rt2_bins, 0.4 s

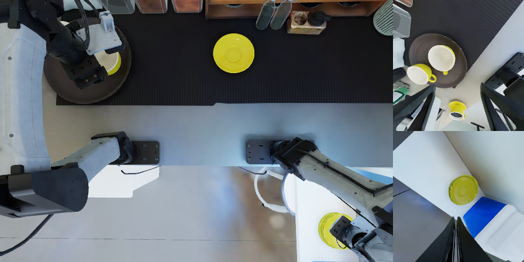R -255 -458 198, -13 -28 -95, -63 -72 30, 6. L 208 261 474, 10 6 -99, -87 -49 -12, 80. Camera -4 -5 997, 10 3 -99, 0 -100 -3

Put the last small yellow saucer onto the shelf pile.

0 144 130 172 119 131 138 238 128 128 128 128 128 128 47
